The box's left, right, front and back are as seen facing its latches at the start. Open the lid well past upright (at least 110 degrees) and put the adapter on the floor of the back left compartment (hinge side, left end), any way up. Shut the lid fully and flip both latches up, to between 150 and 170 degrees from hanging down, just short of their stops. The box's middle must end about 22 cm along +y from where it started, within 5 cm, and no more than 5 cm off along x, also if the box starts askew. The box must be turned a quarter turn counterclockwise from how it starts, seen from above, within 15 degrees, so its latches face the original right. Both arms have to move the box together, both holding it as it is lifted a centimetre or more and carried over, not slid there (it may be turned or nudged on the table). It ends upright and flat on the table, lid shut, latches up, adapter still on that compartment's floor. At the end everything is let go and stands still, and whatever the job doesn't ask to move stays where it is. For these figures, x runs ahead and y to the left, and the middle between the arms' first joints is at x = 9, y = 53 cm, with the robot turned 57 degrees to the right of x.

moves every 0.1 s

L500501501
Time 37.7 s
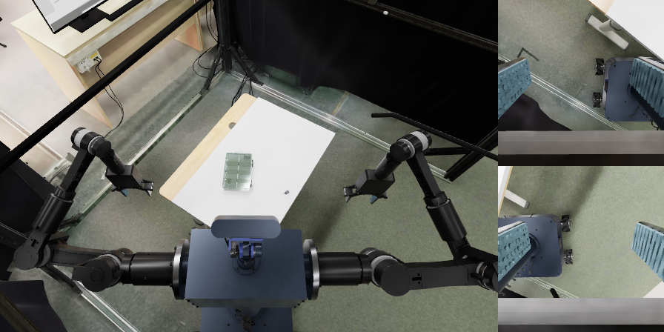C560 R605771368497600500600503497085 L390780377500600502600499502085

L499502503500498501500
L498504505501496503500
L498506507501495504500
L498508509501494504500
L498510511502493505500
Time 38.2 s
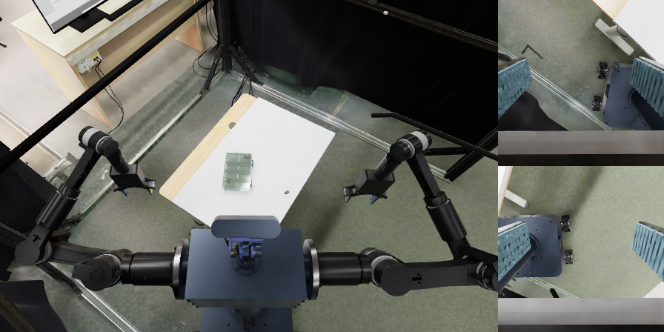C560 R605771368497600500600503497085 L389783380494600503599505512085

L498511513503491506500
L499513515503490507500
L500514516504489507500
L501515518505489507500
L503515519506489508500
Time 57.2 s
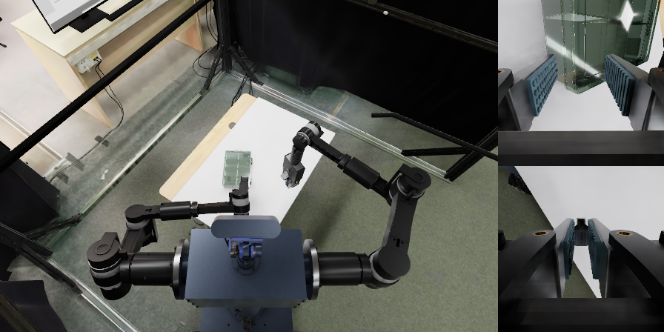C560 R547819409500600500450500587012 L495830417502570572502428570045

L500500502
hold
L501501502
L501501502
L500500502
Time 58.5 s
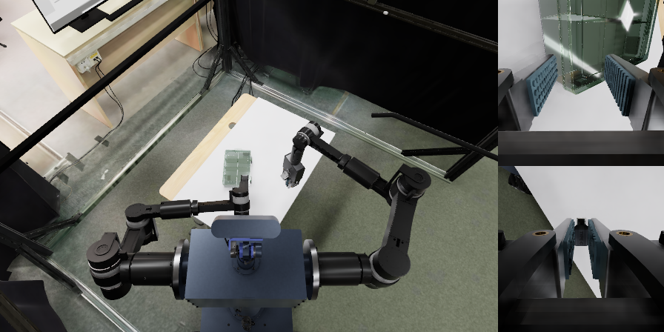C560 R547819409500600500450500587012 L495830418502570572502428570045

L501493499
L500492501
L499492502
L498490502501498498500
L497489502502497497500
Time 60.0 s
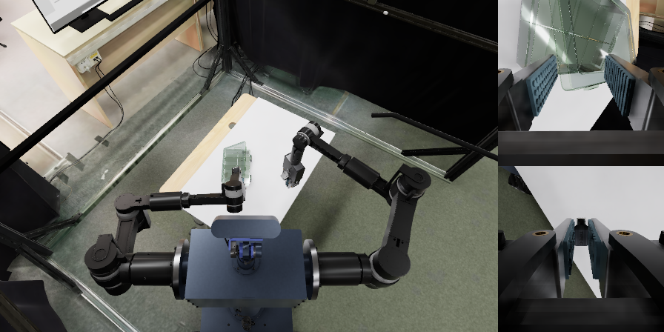C560 R547819409500600500450500587012 L489813421503567574469430564045

L491491502499493492500
L491492503499492491500
L490492503499492491500
L489493502499492491500
L488493502499491491500
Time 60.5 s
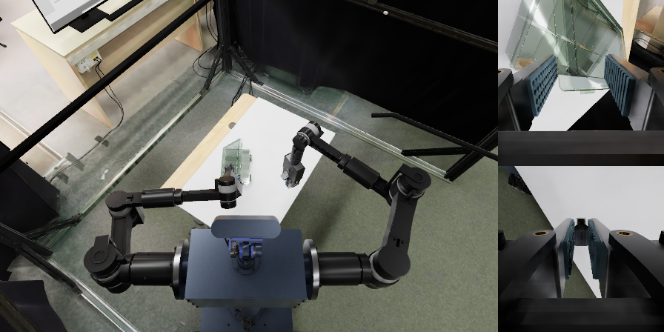C560 R547819409500600500450500587012 L483809422502568573447438559045

L488493502499491491500
L489494501499491491500
L489495501499491491500
L493497501500495495500
L494499500500493494495
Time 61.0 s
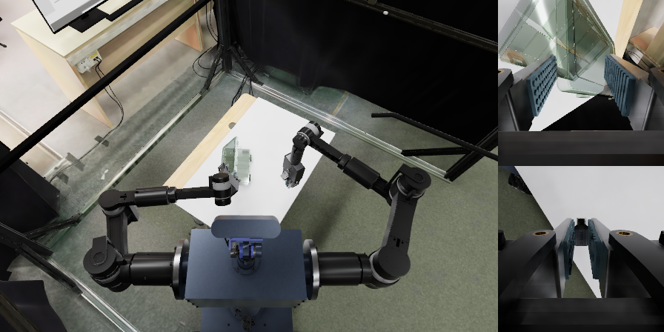C560 R547819409500600500450500587012 L479806422502569573430449550044

L492499499500488490495
L491498500500488490492
L492498500500489491500
L495499500500493494500
L495499500500494494500
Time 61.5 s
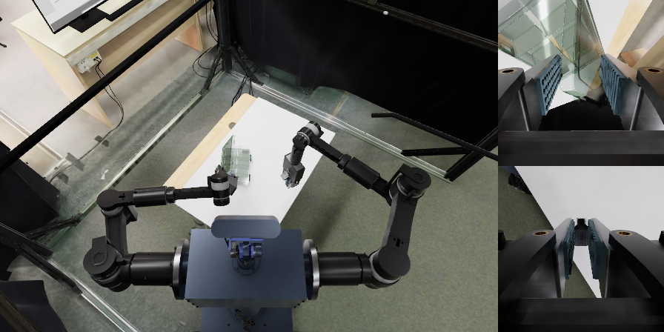C560 R547819409500600500450500587012 L475806422499568573415461535036

L494499499500492493500
L494499499500492494500
L497500500500496496500
L497500500500497496500
L496499500500494495500
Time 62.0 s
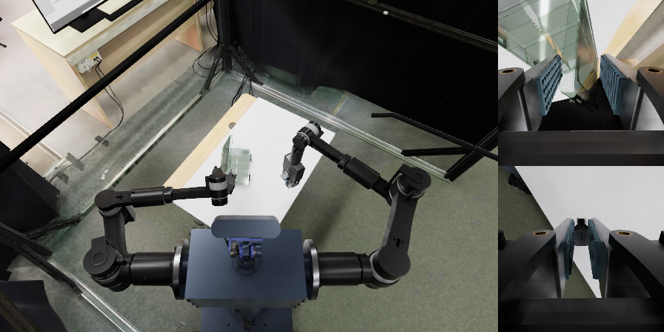C560 R547819409500600500450500587012 L472805422498568573408471525036

L496499500500494495500
L496499500500495496500
L497500500500496497500
L497500500500497497500
L497500500500496497500
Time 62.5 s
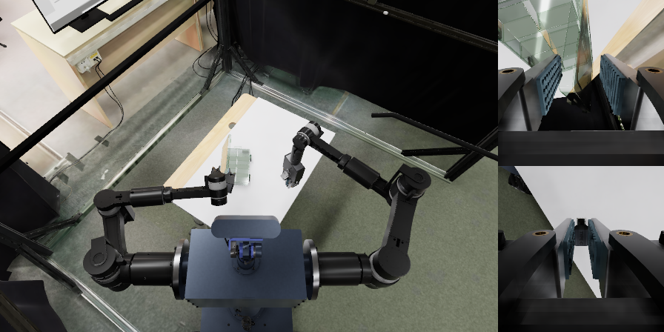C560 R547819409500600500450500587012 L471805422497569573404477517036

L497499500500496497500
L498499499500497497500
L498500500500497497500
L497500500500497497500
L497499500500497497500
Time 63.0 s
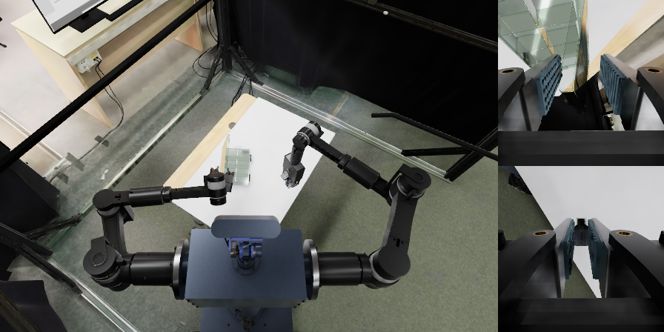C560 R547819409500600500450500587012 L469805422496569573402483511036

L498500500500497498500
L498500500500497498500
L498500500500497497500
L498500500500497497500
L497499500500497497500
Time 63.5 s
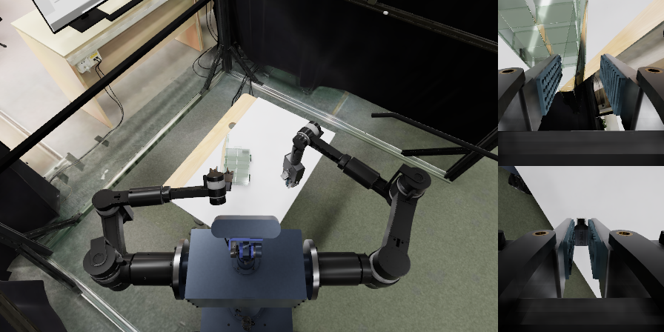C560 R547819409500600500450500587012 L468804422495569572401488505036

L497499500500497497500
hold
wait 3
L499501502
L499502504499501500500
L499502502499501500473
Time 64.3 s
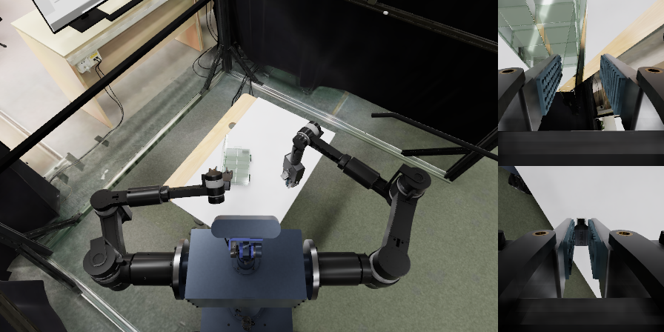C560 R547819409500600500450500587012 L468805422496570572401490504031

L499501500500500500473
L500500500500500500483
hold
hold
hold
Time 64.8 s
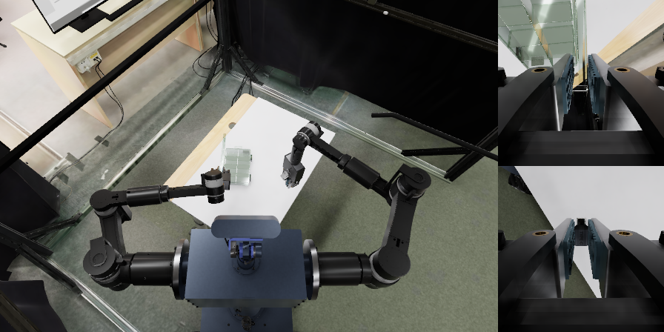C560 R547819409500600500450500587012 L467805422496570572401490504013

L495499503500503497506
L490498505500506494500
L490499504500504496500
L490500504500504496500
L490500506499506494500
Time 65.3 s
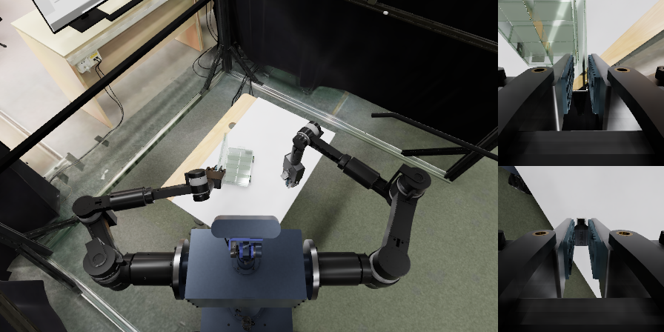C560 R547819409500600500450500587012 L464805424509570571401499514013

L491500505499503496500
L491501505499503496500
L490501506499507494500
L492500504499504495500
L491501505499503495500
